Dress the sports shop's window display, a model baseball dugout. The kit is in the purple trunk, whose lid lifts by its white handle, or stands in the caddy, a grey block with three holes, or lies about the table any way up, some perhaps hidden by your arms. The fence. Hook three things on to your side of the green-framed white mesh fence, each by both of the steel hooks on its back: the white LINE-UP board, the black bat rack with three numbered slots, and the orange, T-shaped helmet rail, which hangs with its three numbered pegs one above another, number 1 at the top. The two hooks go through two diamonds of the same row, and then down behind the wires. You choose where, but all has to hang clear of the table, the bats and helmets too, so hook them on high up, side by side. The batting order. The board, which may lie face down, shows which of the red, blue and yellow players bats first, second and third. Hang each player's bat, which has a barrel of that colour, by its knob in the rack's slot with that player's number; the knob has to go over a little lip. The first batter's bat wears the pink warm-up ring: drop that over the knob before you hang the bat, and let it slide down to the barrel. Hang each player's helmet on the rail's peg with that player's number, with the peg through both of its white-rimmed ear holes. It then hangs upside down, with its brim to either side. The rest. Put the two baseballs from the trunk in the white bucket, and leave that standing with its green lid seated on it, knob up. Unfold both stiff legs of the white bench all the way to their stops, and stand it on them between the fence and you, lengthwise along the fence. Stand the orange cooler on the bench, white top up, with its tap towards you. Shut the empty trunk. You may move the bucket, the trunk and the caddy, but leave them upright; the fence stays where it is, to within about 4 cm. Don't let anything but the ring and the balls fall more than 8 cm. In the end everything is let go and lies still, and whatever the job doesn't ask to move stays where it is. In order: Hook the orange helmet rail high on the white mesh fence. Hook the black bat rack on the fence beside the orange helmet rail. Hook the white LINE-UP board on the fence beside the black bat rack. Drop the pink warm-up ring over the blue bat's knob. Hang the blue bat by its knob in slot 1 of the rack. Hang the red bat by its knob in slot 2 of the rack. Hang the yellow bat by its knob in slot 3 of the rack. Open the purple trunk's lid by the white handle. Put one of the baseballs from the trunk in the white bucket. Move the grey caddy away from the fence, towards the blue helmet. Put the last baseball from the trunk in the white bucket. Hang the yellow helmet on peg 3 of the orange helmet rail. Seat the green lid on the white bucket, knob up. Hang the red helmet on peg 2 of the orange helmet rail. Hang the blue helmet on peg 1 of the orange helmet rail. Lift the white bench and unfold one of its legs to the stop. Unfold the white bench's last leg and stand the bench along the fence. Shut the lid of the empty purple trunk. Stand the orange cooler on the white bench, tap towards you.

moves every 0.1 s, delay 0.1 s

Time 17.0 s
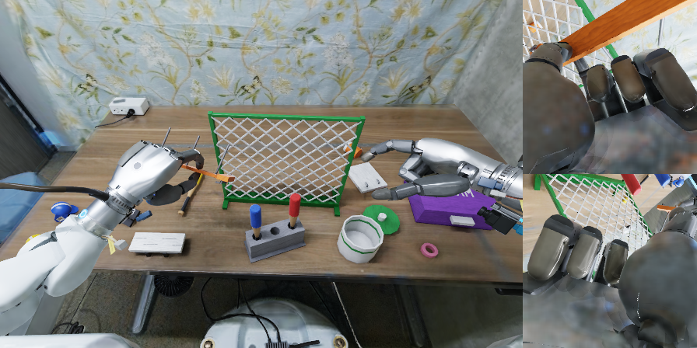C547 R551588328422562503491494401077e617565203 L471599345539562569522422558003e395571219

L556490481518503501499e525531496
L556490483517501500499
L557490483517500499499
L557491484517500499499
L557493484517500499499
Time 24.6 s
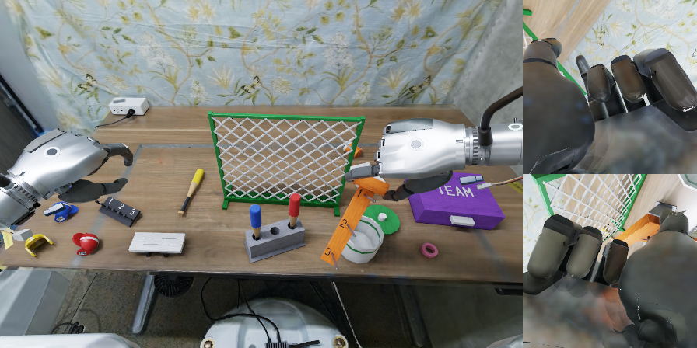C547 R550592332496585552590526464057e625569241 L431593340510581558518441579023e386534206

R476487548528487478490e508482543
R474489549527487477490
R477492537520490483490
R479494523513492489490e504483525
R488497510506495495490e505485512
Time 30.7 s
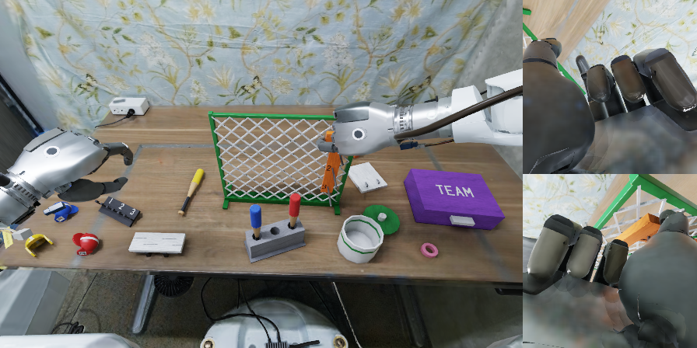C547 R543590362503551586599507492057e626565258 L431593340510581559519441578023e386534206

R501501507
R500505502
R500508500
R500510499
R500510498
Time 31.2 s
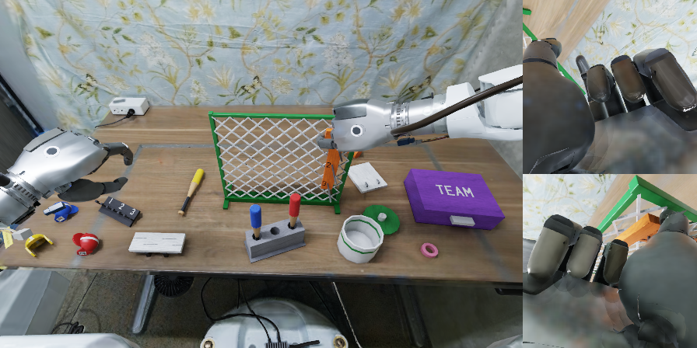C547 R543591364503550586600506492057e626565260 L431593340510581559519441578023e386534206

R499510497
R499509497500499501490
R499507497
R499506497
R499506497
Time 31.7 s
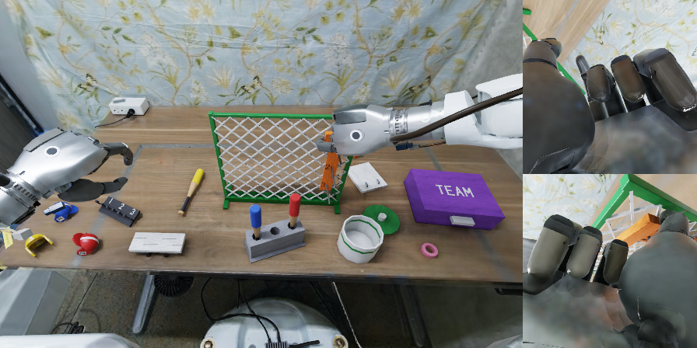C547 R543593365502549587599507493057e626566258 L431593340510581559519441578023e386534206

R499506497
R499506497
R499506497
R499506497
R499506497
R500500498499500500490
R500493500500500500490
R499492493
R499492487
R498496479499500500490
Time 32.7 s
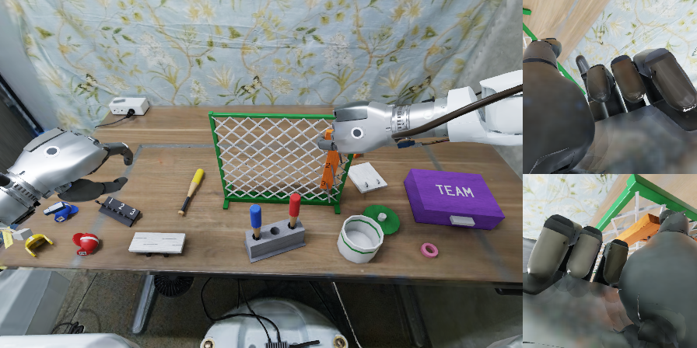C547 R542590362502549587599508493057e626565258 L431593340510581559519441578023e386534206

R498499476
R496498482
R493496488499501499490
R495497495
R498498499
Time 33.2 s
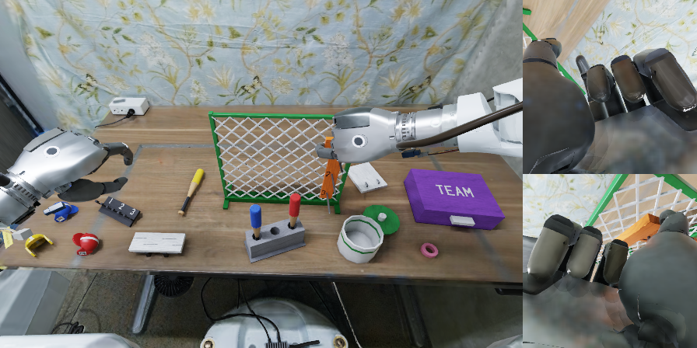C547 R541589355503551586599507492057e626566254 L431593340510581559519441578023e386534206

hold
hold
R504503509500499500490
R507506517499498499490
R507505520
R505503519
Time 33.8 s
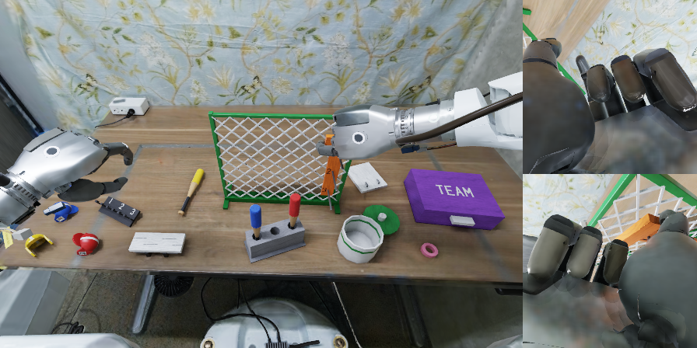C547 R542590360503551586600506493057e627565257 L431593340510581559519441578023e386534206

R502502511
R501502509
R500501509
R501500508
R500504503
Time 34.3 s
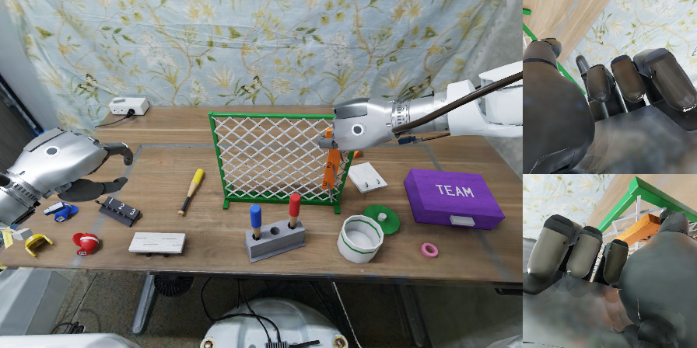C547 R543590365502551586600506494057e626564261 L431593340510581559519441578023e386534206

R500507501
R500509500
R500510498
R499510496
R499509496
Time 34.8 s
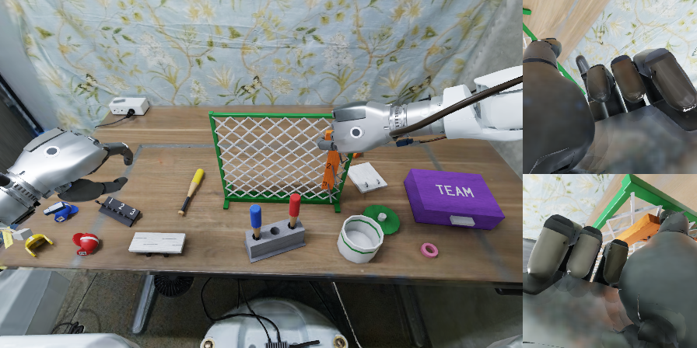C547 R543593366503550587600506493057e626564261 L431593340510581559519441578023e386534206

R499508496
R499507496
R499507496
R499507496
R499507496
R499507496
R499507496
R499507496
R500503497497498500490
R500499498496497500490
R501502498497498500490
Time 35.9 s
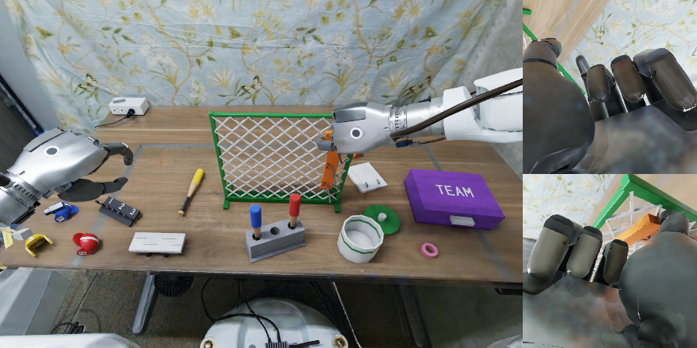C547 R543593365502551586600506494057e626564260 L431593340510581559519441578023e386534206

R500504499
R500507499
R500509499
R500508498
R500508497
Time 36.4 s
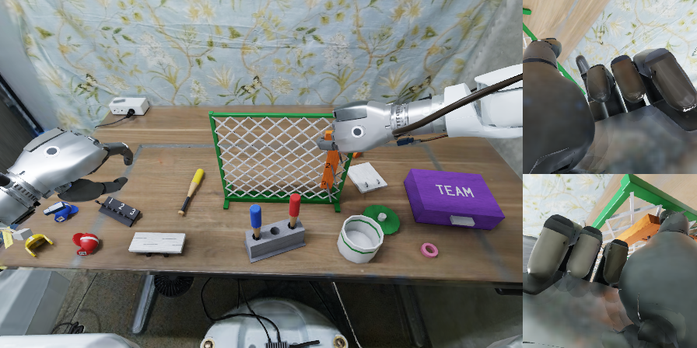C547 R543593366500551586600506496057e626563261 L431593340510581559519441578023e386534206

R500508497
R500508497
R500508497
R500508497
R500508497
R500508497
R500504497498502500490
R500500497497504500490
R500500497497502500490
hold
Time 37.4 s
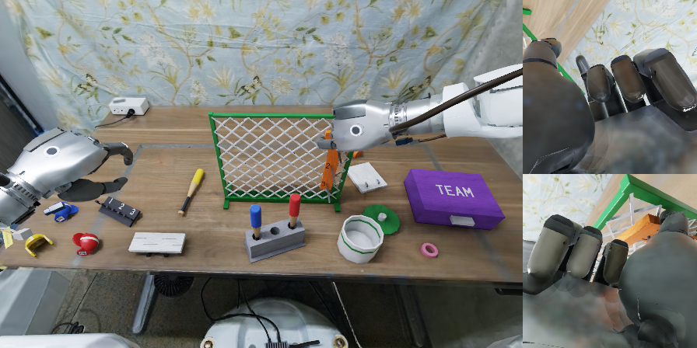C547 R543592365503553585599507492057e626564262 L431593340510581559519441578023e386534206

R500502499
R500502499
R500502499
R500502499
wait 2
R501502500
R501503501
R500500500
hold
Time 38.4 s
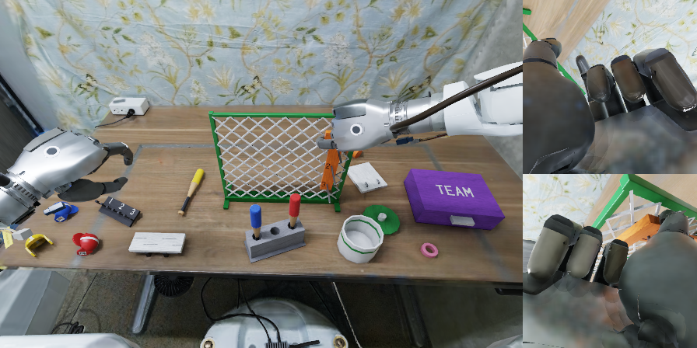C547 R543592365502554584599507493057e626564262 L431593340510581559519441578023e386534206

hold
hold
hold
R500500501500500499490
R500499502500499498490
R500498502499499497490
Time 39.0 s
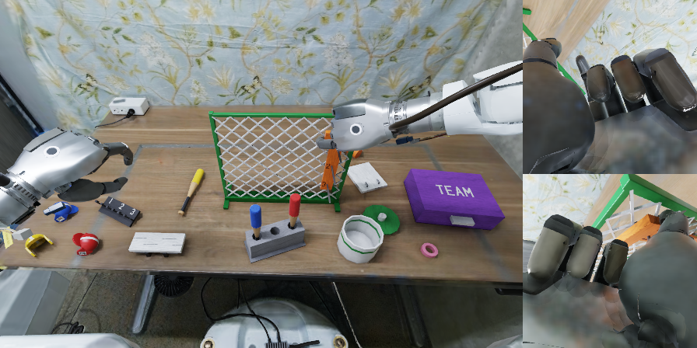C547 R543592366503554584600506493057e626564264 L431593340510581559519441578023e386534206

R501497502499499497490
R501498502500500496490
R501498503500500495490
R500500502500500496490e503488507
R501502502500500497490e504488504
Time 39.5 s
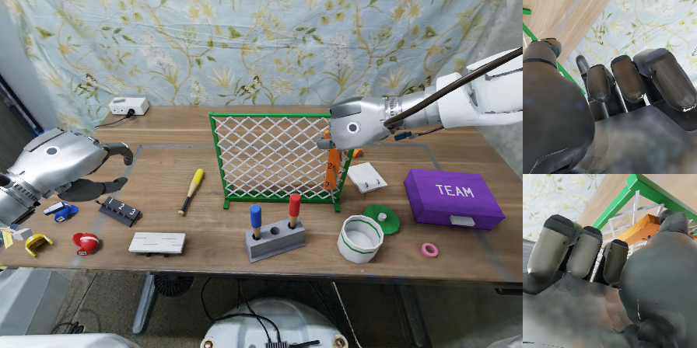C547 R543592366506555583600500494057e626561268 L431593340510581559519441578023e386534206

R501503501500500497490
R499503500500500497490
R500503500
R500502500
hold
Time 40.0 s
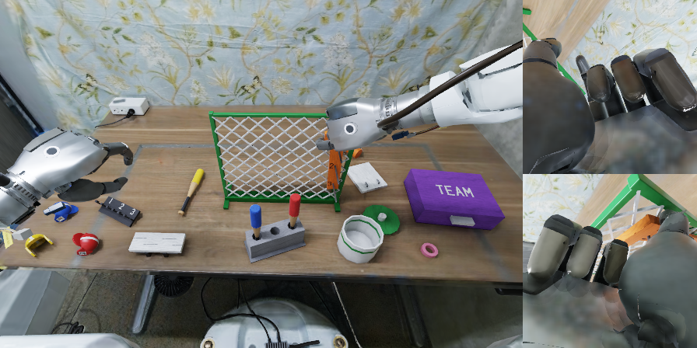C547 R543593366508554584600496493057e626559269 L431593340510581559519441578023e386534206

hold
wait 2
R500501500500500500517
R500501500500500500517
R500501500500500500516
hold
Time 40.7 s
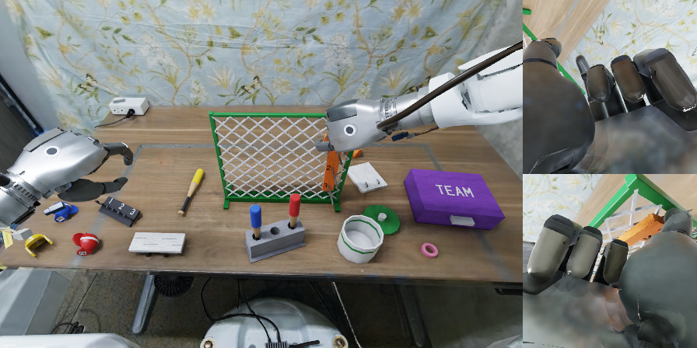C547 R543594366508555583600496493068e626559269 L431593340510581559519441578023e386534206

hold
hold
hold
R500500498
R500500496
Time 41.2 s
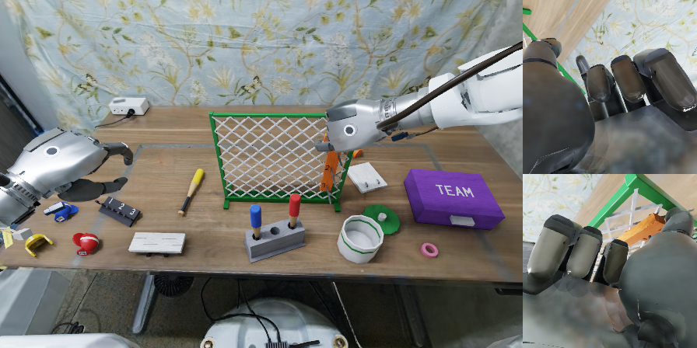C547 R543594366508555583600496493069e626559269 L431593340510581559519441578023e386534206

R500500497
hold
hold
hold
R500497497 L492509502502503500529
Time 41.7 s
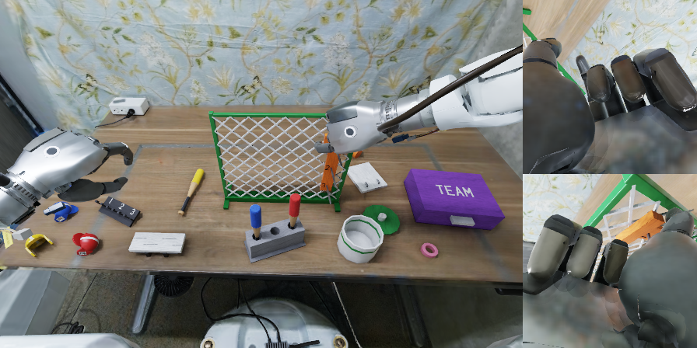C547 R543594365508555583600496493069e627559268 L431593340510581559519441578023e385534209

R499495495 L484519504505506500529
R499490487 L471534507507508502515
R499487479 L465542509509510502500
R499488481 L464543509507509502500
R500491487 L467541508505508503500e498524536
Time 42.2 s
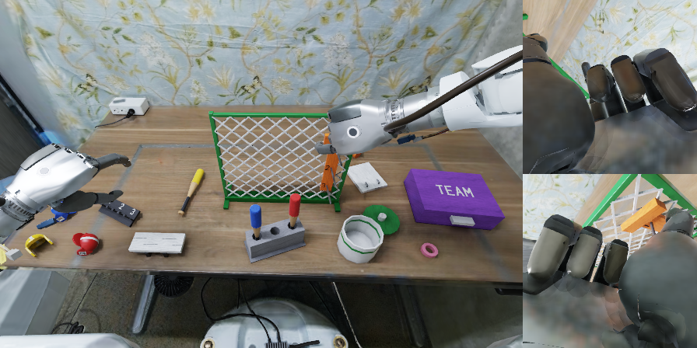C547 R542589359507555583600497493069e628557266 L421605344519571568531430565050e382540221

R501495494 L471537510500507504500e503535523
R501498498 L472535515496505504500
L471531523490502506500
L470533527484501509500
L467532528481498514500e499501536
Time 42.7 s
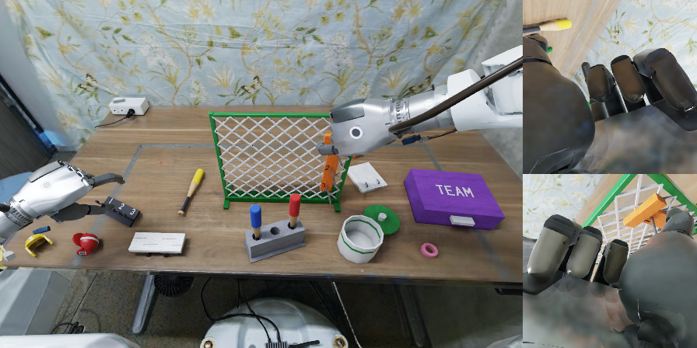C547 R542588357508554584600496493069e629556264 L407622351518581556543442569050e382549236

L463531526479495517500e501506527
L463526527480492518500
L462520529480492520500
L473515521485494515500
L483508516491496509500e506518519
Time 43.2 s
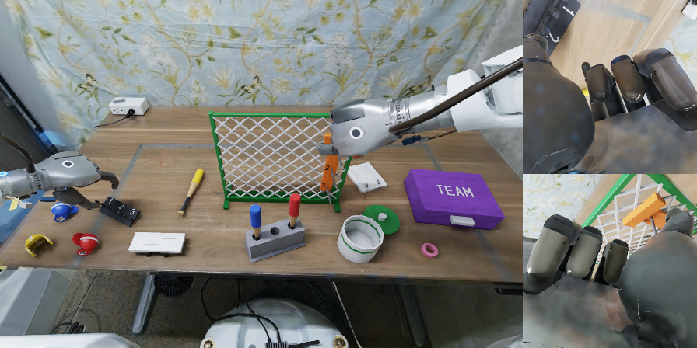C547 R542588357508554584600496493069e629556264 L389636362484596524545485588050e382550250

L494506508495498504500e505517508
L500500505
L500495505
hold
hold
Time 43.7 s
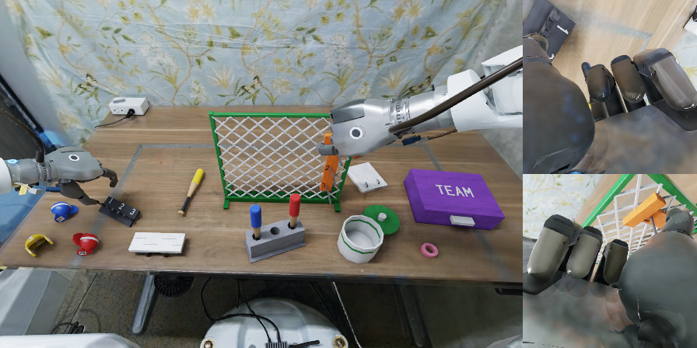C547 R542588357508554584600496493069e629556264 L387638364481596520544491589050e383554254

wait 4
L497510500502499499500
L495518500503499499500
L494522499502499499500
L496518499
L496512502501499500500
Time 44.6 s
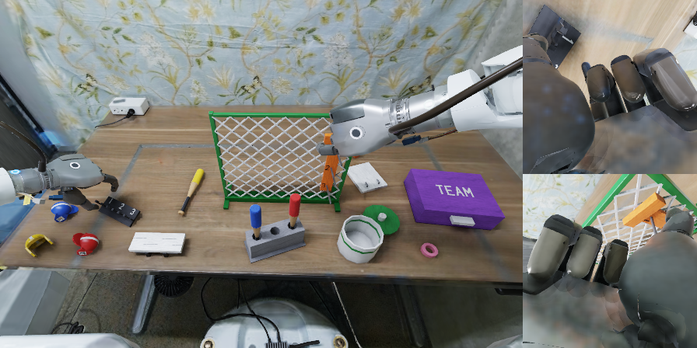C547 R542588357508554584600496493069e629556264 L386644364482596522543488589050e384557255

L497509502e505513502
L498509501e505513502
L499506503
L497504505
L499506503
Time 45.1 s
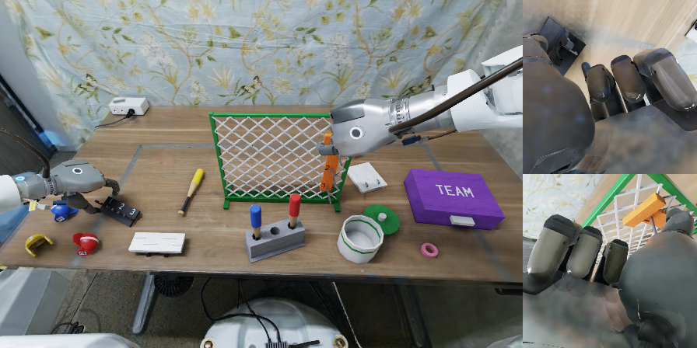C547 R542588357508554584600496493069e629556264 L384648365481596523542487590050e387562256

L500507500
L500504500
hold
hold
hold
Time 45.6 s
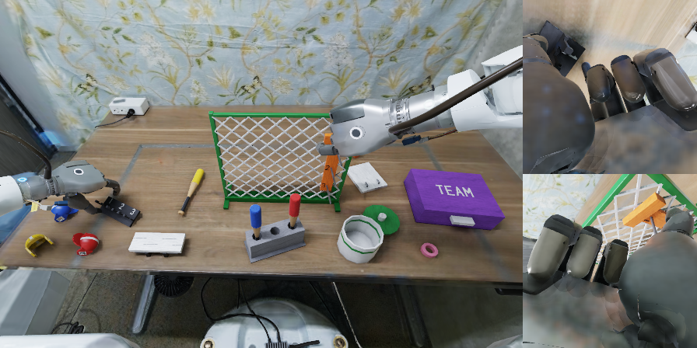C547 R542588357508554584600496493069e629556264 L384650366481596523542487590050e387563257

hold
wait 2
L500500499501500500460
L500500499501500500460
L500500500500500500472
L500497502501500500492
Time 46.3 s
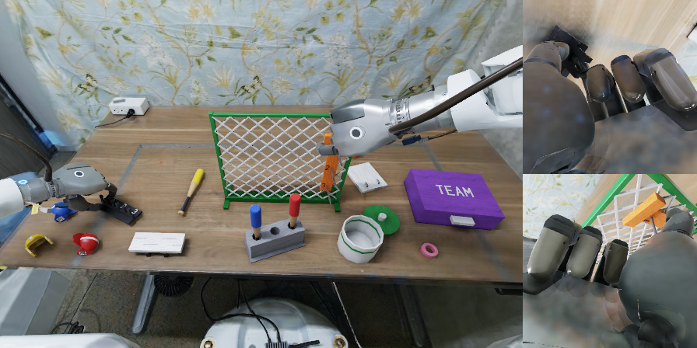C547 R542588357508554584600496493069e629556264 L384650365482596523543487590000e387563257

L500498501
hold
hold
L499499501
hold
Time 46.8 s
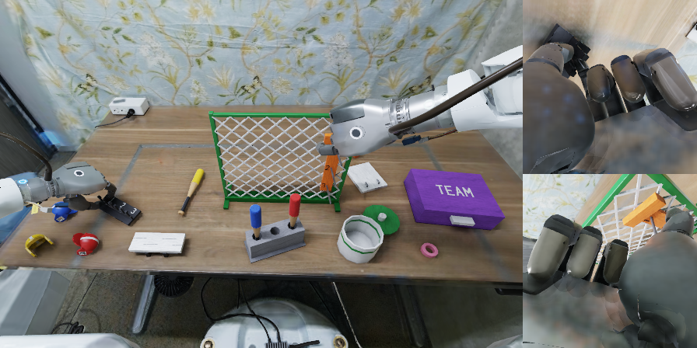C547 R542588357508554584600496493069e629556264 L384650365482595523542486589000e387563257

hold
hold
hold
L500500500500500500540
L500500500500500500540
L500500500500500500538
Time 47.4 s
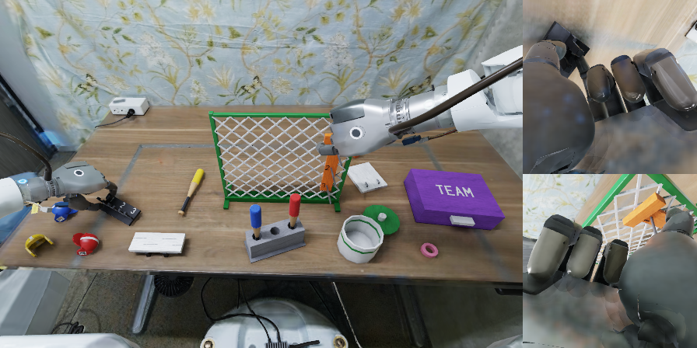C547 R542588357508554584600496493069e629556264 L384650365482595524542486589024e387563257

L500500500500500500517
L500500500500500500508
hold
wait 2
L500497499
L501494499
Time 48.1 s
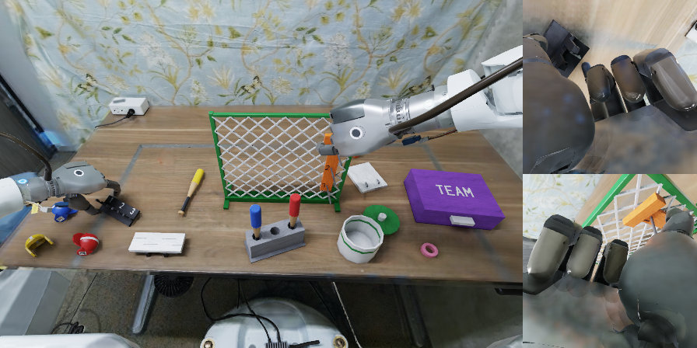C547 R542588357508554584600496493069e629556264 L384650365482595524542486589050e387562256

L503483496
L506475494
L505477494
L504484495
L502493496
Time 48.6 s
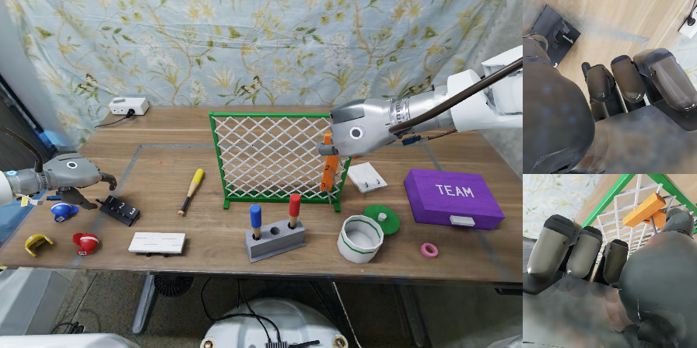C547 R542588357508554584600496493069e629556264 L386641363482595524542486590050e385558252

L501497499e501504499
Le502506500
hold
hold
hold
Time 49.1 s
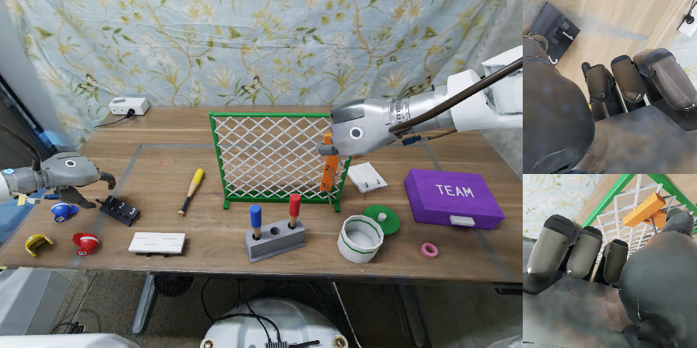C547 R542588357508554584600496493069e629556264 L386640363482595524542486589050e385559252

hold
L499509503499502500500
L498515505499503500500
L498516506499503499500
L499513505
L499510505
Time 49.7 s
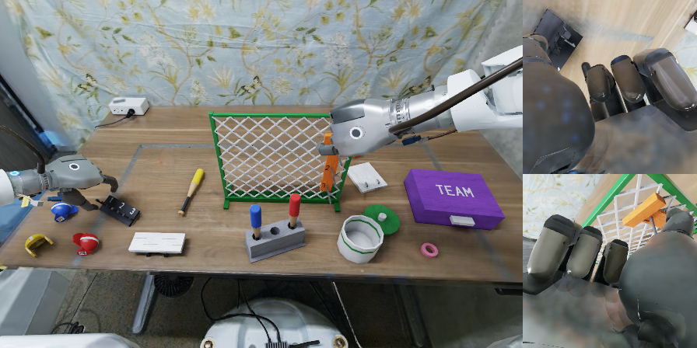C547 R542588357508554584600496493069e629556264 L385645365482596524546487588050e386561256

L500509503
L500508501
L499508501
L499508501
L499508502
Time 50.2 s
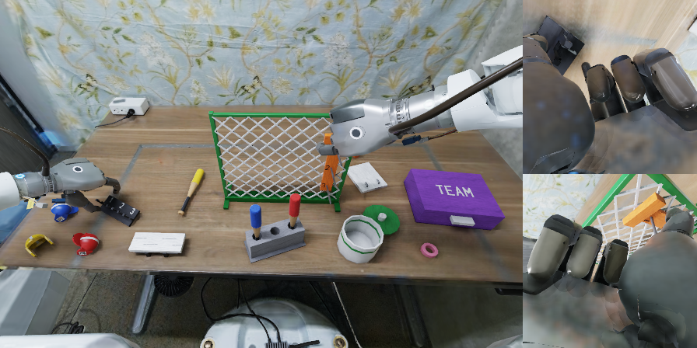C547 R542588357508554584600496493069e629556264 L384649366483596523546487588050e387563260

L500505501
L500502500
hold
hold
L500500500500501500460
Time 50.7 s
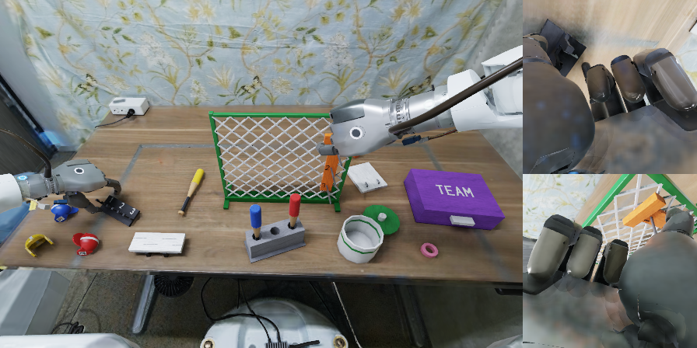C547 R542588357508554584600496493070e629556264 L384650366483596523546487588050e388563261

L500500500500501500460
L500501500500500500472
L500501499500500500492
hold
hold
